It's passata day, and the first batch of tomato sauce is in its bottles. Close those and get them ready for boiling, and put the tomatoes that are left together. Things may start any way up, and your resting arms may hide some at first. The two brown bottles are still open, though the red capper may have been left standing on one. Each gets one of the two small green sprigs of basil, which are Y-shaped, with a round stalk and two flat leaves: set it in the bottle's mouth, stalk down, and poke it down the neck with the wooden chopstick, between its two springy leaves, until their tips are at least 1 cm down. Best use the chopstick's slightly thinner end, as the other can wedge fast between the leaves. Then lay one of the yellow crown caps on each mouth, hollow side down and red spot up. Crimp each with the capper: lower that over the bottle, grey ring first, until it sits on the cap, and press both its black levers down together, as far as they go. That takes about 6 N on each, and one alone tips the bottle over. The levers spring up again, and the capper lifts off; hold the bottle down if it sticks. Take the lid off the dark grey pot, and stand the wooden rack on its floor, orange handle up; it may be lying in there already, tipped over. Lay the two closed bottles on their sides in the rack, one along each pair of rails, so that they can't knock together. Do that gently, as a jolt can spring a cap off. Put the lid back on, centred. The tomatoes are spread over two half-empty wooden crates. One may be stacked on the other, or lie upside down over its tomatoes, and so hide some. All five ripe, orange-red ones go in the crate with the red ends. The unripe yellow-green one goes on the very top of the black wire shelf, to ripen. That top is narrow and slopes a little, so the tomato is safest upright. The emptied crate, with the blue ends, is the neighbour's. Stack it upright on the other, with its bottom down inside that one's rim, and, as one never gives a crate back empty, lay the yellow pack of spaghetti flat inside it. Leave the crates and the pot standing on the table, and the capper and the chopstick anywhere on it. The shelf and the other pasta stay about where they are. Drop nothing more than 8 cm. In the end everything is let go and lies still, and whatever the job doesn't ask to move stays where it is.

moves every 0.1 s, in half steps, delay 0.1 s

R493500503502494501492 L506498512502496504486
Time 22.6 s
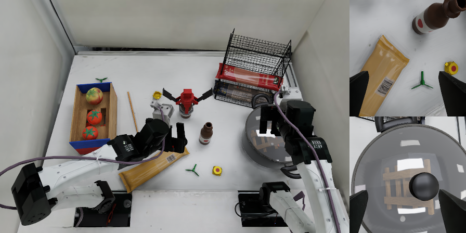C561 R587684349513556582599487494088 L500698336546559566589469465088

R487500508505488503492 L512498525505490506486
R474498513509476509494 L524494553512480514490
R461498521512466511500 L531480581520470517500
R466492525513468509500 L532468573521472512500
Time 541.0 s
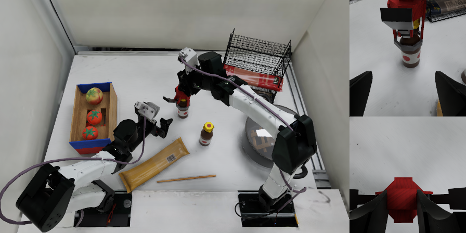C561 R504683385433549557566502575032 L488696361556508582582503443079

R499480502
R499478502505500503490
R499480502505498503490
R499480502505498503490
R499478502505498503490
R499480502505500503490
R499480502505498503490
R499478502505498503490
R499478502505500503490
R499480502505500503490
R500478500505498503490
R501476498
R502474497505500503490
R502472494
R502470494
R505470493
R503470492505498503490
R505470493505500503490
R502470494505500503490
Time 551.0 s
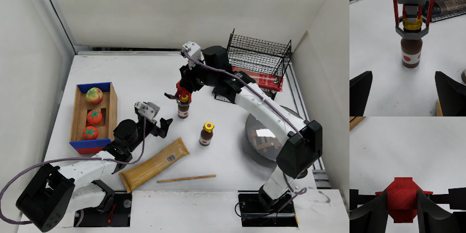C561 R505673383432546557565502576032 L488696361556508582582503443079

R503498502
R503498502
R503498502
R502498501
R502498501
hold
R503492502
R503486502
R502476501
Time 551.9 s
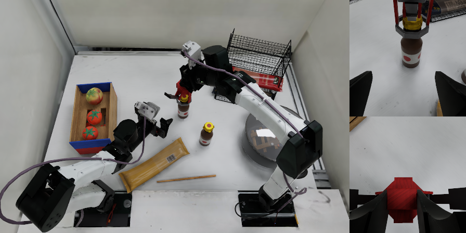C561 R505672383432546557565502576032 L488696361556508582582503443079

R500470503
R500466503
R500468503
R500476503
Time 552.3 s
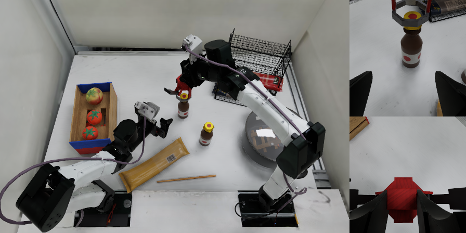C561 R505664383431543558565501576032 L488696361556508582582503443079

R500486503493500495490
R499498504490500493490
R497506508489500492490
R494520508489500492490
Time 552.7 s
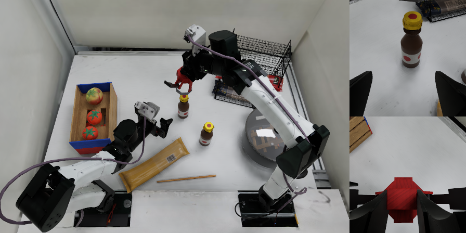C561 R506654382430540559565500576032 L488696361556508582582503443079

R495530507487500491490
R495540507489500492490
R496542509489502492490
R495542511490502493490
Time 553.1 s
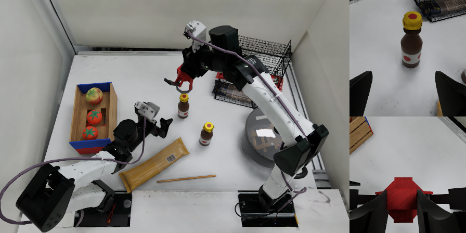C561 R506652382431542559565500576032 L488696361556508582582503443079

R494540513492502494490
R494538513492500494490
R492536514493500495490
R492536514493500495490
R491536513493500495490
R491536513493500495490
R492536514493500495490
R492536514493502495490
R492536514493500495490
R491536513493500495490
R492536514493500495490
R491536513493500495490
R491536513493500495490
R491536513493500495490
R492536514493500495490
R492536514493502495490
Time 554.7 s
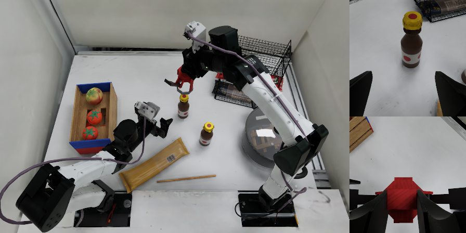C561 R506652382431543558565500576032 L488696361556508582582503443079

R492532511493500495490
R494524508
R497520508
R497520508
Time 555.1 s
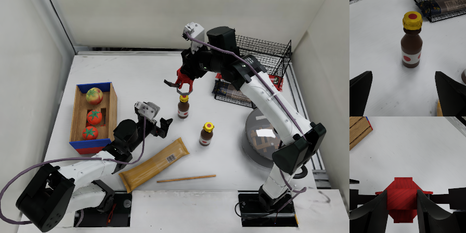C561 R506654382432544558565501576032 L488696361556508582582503443079

R495520507
R495520507
R495520507
R495520507
R495520507
R495518507
R497514505
R499506502
hold
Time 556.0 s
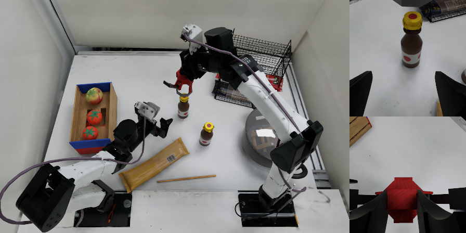C561 R505657383432546557565502576032 L488696361556508582582503443079

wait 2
R510496485502502501490 L508492486501506498500
R519496469502504501490 L517484473503510495500
R536496445502508501490 L526472452505518493500
R552488426502512504490 L531466434507522493500
R553472425505514506490 L536470428506526492500
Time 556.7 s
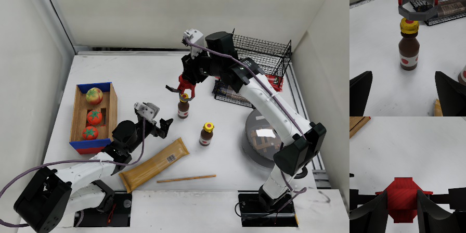C561 R508661380434550556566502575032 L489693359558504581581502442079

R551464423508514510490 L538474422505528493500
R548474424506514509490 L537480423503528495500
R551490423501516508490 L540480418502530497500
R551498423500516507490 L539480420503530495500
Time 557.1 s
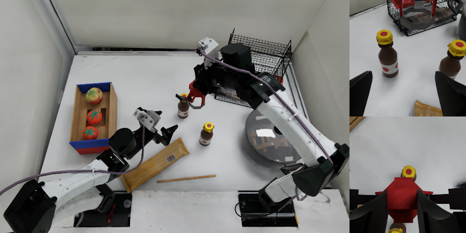C561 R517656368437547561570500572032 L494686349568496574574502432079

R549500427498516506490 L536484425502526497500
R544504433498514506490 L530490436501524498500
R538508446497514505490 L524496448500518500500
R532520454493512503490 L515500461499514502500
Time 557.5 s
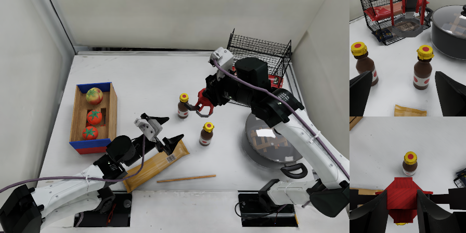C561 R524654357439543566573500568032 L500680339576490564564502423079

R526526462493510500490 L513502468499512502500
R523530467491510499490 L512500472499510502500
R521530471493508500490 L511498474500508500500
R516526477493508500490 L510500478499508502500
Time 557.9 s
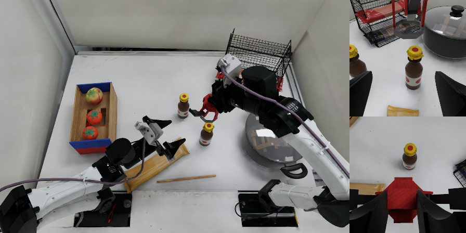C561 R527654352440543568575501566032 L501679335579489560561502420079

R513528482494506501490 L506500485
R506530487494506501490 L504502491
R504536491494504501490 L503500492
R502530494496504502490 L503500492
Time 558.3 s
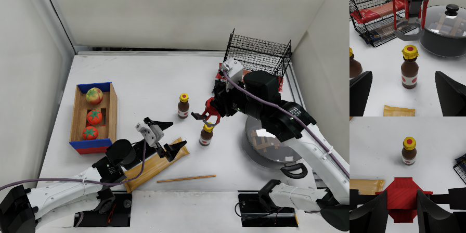C561 R529656350442545568576501565032 L502679333580490559559502419079

R501524496 L503500492
R500514497499504504490 L503498492
R498506499501504506490 L503498492
R497502500501504506490 L503498492
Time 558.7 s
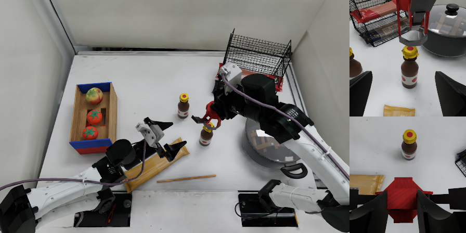C561 R530660350443547567576501565032 L502680333580490559559502419079

R496502499501504506490 L503498492
R496502499501504506490 L503498492
R496502499501504506490 L502496494
R497502500501504506490 L503498495
R497502500501504506490 L503498495
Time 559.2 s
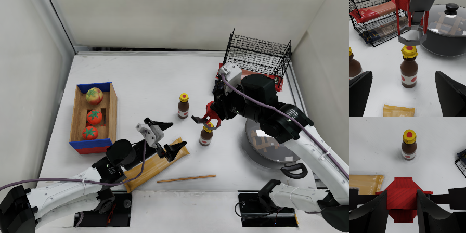C561 R530660350443547567577501564032 L502680333581490558559502419079

R497504500501502506490 L503498495
R498504499 L503498495
R498504499 L503498495
L503496495
